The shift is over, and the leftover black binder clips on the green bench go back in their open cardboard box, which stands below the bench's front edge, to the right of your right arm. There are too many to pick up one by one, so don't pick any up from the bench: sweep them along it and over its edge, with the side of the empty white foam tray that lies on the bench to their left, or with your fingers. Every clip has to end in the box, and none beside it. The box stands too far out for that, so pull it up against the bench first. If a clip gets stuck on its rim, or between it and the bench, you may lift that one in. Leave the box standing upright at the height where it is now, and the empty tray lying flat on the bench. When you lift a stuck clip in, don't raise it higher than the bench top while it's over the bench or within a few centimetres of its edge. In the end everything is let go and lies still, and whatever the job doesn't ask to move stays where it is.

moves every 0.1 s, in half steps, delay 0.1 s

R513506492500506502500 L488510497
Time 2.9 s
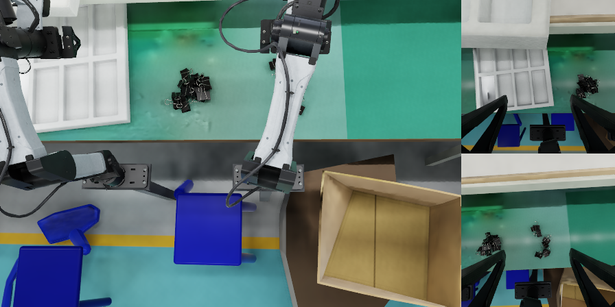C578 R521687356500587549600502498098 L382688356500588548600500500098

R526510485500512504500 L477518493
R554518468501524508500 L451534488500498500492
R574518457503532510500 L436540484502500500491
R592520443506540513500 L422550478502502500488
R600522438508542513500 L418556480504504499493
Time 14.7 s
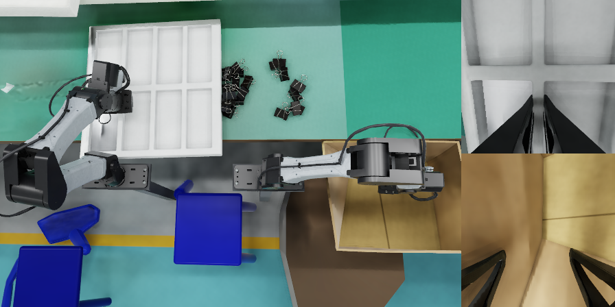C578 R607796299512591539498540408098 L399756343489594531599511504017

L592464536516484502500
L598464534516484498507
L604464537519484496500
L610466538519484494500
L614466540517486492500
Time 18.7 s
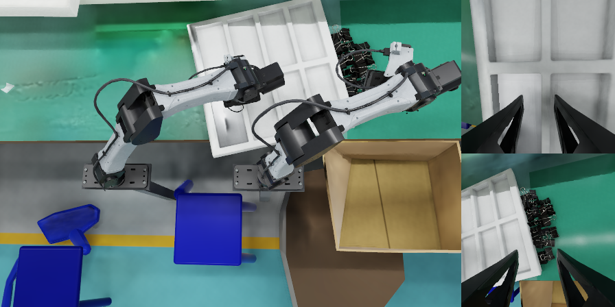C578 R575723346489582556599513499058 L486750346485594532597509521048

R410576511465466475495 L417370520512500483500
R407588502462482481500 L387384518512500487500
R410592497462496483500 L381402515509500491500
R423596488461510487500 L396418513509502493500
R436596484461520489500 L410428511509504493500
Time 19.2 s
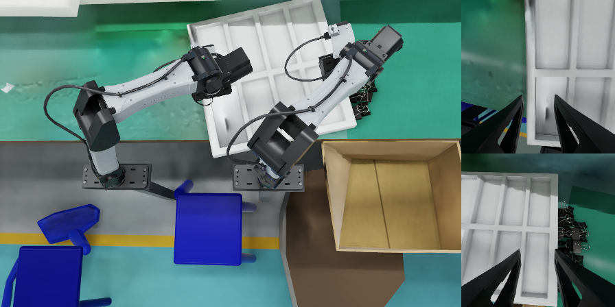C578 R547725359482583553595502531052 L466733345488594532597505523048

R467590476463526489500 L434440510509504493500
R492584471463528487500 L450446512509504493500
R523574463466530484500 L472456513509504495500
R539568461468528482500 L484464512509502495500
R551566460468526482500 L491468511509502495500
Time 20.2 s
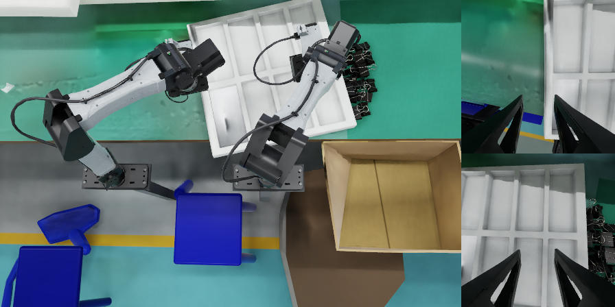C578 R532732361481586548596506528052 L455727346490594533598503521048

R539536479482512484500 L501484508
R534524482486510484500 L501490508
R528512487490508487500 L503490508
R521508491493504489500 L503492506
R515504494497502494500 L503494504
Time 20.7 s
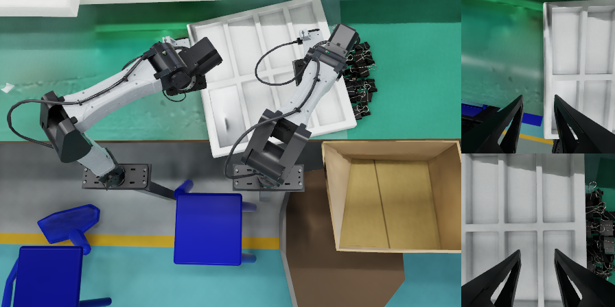C578 R536737358488591541597503522052 L455725346491593535598501521048

R508500497
hold
hold
hold
hold
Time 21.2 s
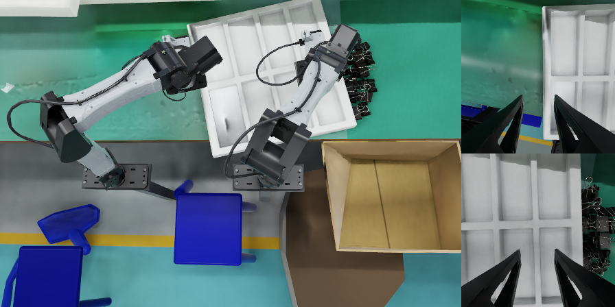C578 R538738357491591539598501521052 L455724347492593536598501521048

R498512504
R497524506
R495548507
R491564505
R490570503
R488566499496498503500
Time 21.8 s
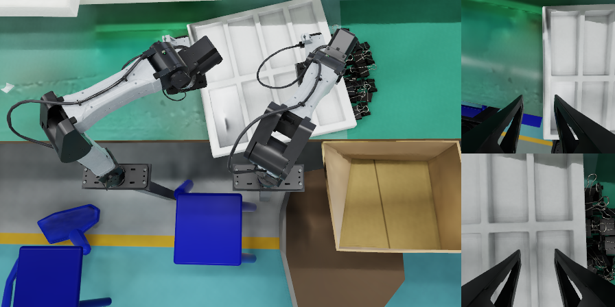C578 R539745359492591541598499521052 L455724347492593536598501521048

R490556499
R490546497
R490534497
R490528499
R490516499
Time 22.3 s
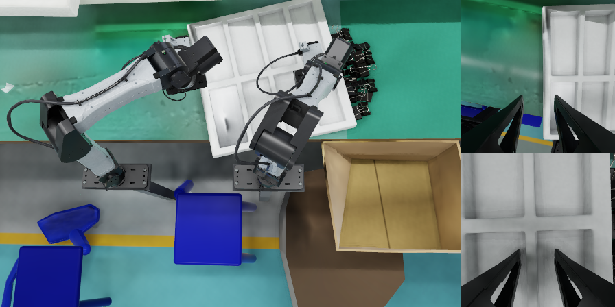C578 R539755359492591540598500521052 L455724347492593536598501521048

R490510499
R490504499
R492504501
R492504501
R492504501
R492504501500500502491
R492504499500500502491
R492504499498500502482
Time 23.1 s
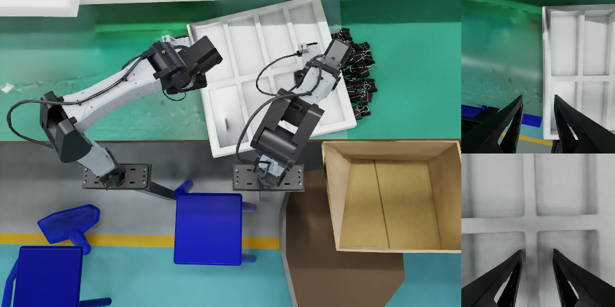C578 R538756359491591540598500521046 L455724347492593536598501521048

R494504497498500502482
R497504496498500502482
R500502496498502500482
R500502496498502500485
R504502497498502500488
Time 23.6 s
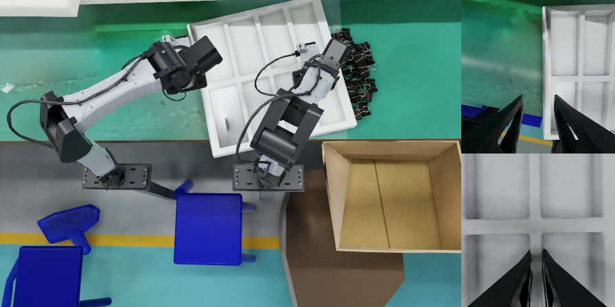C578 R537756359490591540597501522016 L455724347492593536598501521048

R505502495498502498489
R507502495498502498494
R505502495498502500494
R505502495498502498494
R504502497
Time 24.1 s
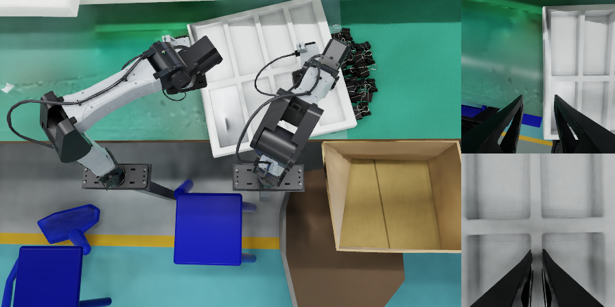C578 R537756359490591540597501522015 L455724347492593536598501521048

R504502497
R504502497
R502502496
R502502496
R502502496
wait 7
R500498498497500506490
R498494498494500513490
R498486502493502523490
R496482503492506533490
R484488512494516530490
R473494521497526522490
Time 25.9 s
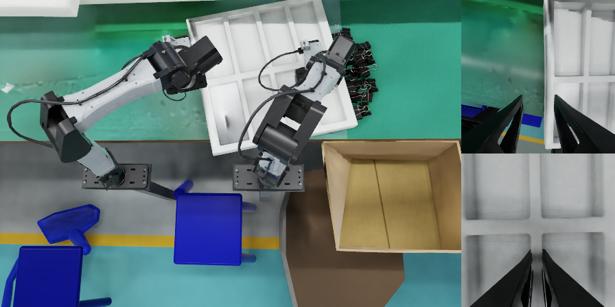C578 R537754360484591538597508522015 L455724347492593536598501521048

R464498530498538520490
R460498533498550520490
R460498533498554520490
R460496531497558522490
R462494532499560522490
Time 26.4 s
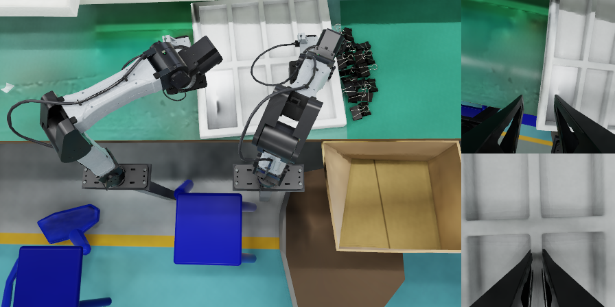C578 R533755365490591539599508507015 L455724347492593536598501521048

R464494532499560522490
R468496534499562522490
R469496536501562520490
R477496541501562520490
R482496546501560520490
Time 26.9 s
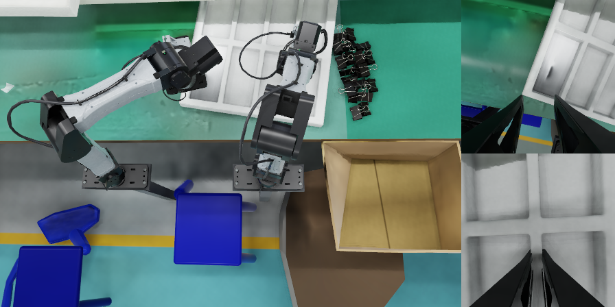C578 R528755370499591541598508484015 L455724347492593536598501521048

R490496549501562520490
R498494550504562519490
R510494546506564519490
R519494541506564519490
R530492534508562519490
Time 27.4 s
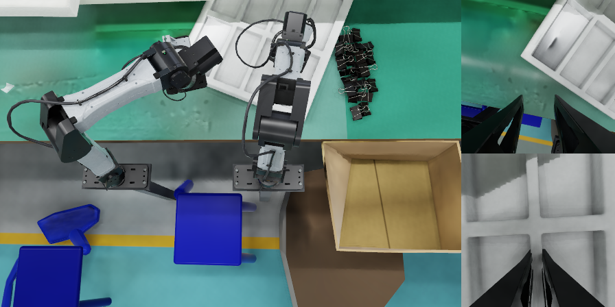C578 R527755377511591539590507457016 L455724347492593536598501521048

R537492529508562519490
R548494518508562519490
R559494511508564519490
R569496499508564517490
R572496491508564515490
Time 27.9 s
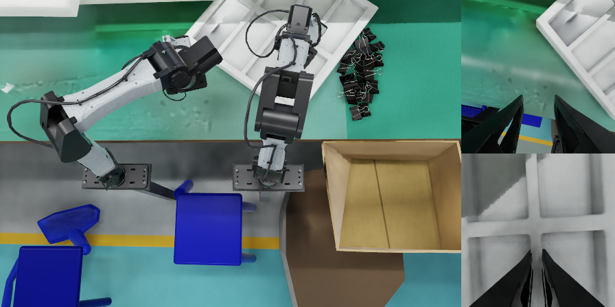C578 R534755380519591537576510436016 L455724347492593536598501521048

R573498481506564513490
R572500475506562513490
R573500463507562511490
R572502455507562511490
R570504440505562511490
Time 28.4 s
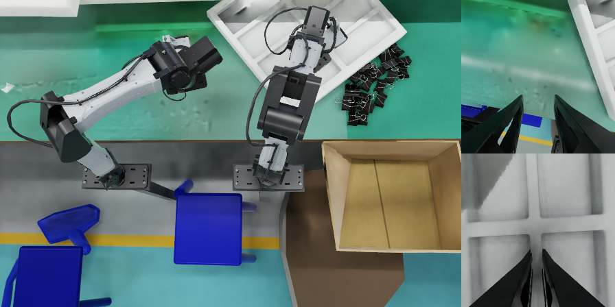C578 R547754376528590533557513419016 L455724347492593536598501521048

R567504428503562510490
R563504417503560508490
R558506408501558508490
R551508402501552508490
R545510399499548508490
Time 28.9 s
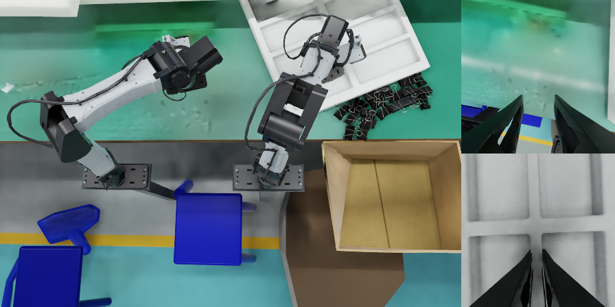C578 R558753366535590528534516407016 L455724347492593536598501521048

R539512396499544508490
R535512396497540508490
R529512395497538508490
R527514395495536507490
R519514394493534507490
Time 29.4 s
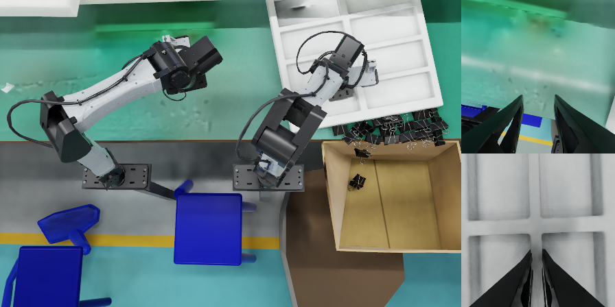C578 R566752351539589522515518403015 L455724347492593536598501521048

R515514397491532507490
R508512406489528507490
R504508420491524507490
R502502452497516506490
R500496480503510504490
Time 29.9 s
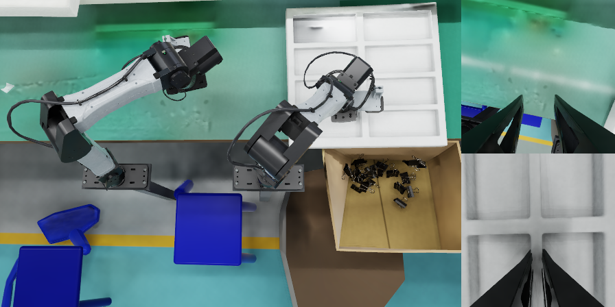C578 R569755333540591509501510400015 L455724347492593536598501521048

R499492494506506503490
R499492496506506503490
R499492496506506503490
R499492496506506503490
R500492500506504503490
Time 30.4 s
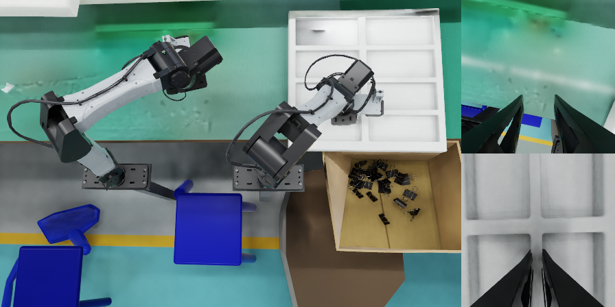C578 R569755331540591507498509400015 L455724347492593536598501521048

R500492504506502501490
R501492508506502501490
R501492508
R501494508
R501494508
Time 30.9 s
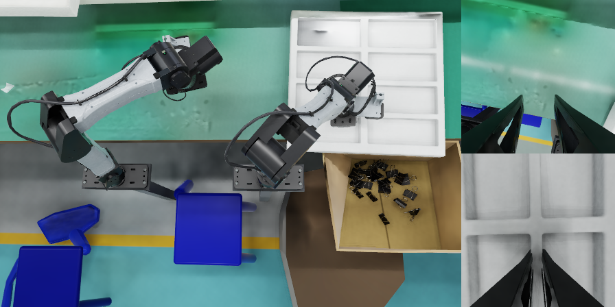C578 R568755330539592507496509401015 L455724347492593536598501521048

R503494506
R503496506
R503496506
R502490516496496498490
R503484525490492497490
R506484545487492494490
R510486566485490492490
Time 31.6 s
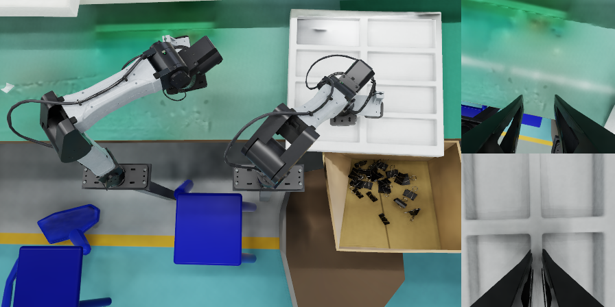C578 R567753331537593506496508400015 L455724347492593536598501521049

R515492572485492490490
R517494571485494488490
R519502557487498488490
R518508547487498488490
R517514526489500489490
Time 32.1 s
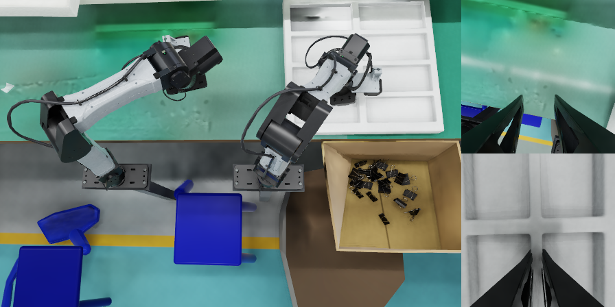C578 R567753344536593504502503400015 L455724347492593536598501521048

R516516514491500489490
R515512508493498489490
R513508508493498491490
R511508505493498491536
R509508505493498491536
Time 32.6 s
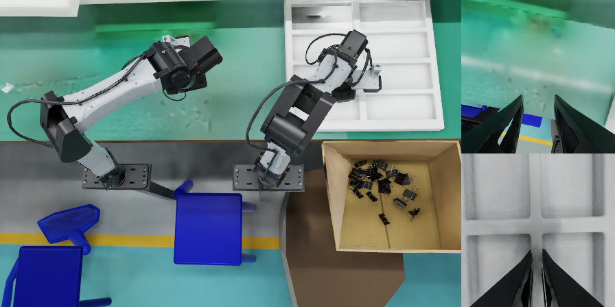C578 R568755347538593502501502400015 L455724347492593536598501521048

R510508503493498491523
R510508503491496493500
R508506501491496495500
R508502501495496495500
R506482503
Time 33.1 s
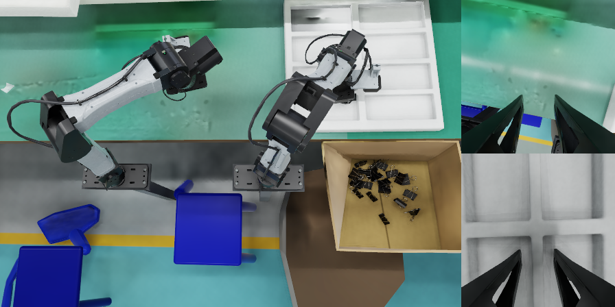C578 R568756347539592499501499400050 L455724347492593536598501521049

R504466500
R502436498
R501412494
R508392467506498499509
R514384439510498499509
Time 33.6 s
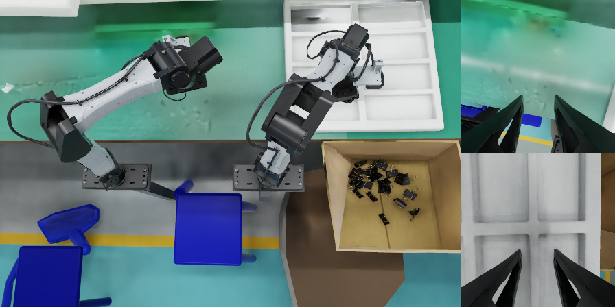C578 R568749345539592496502495400052 L455724347492593536598501521049

R517402399507498505519
R515420379509496511515
R510436372506494515520
R504446373506488517513
R497458395506486517515
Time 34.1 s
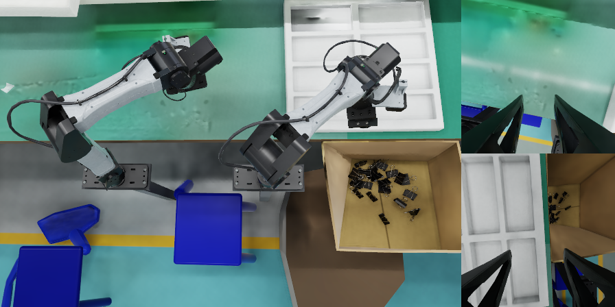C578 R573732325537593495497496400080 L455724347492593536598501521049

R497460413508484513509
R497464445509484509508
R497470463509484505500
R494478487510486503500
R490484497510490501500
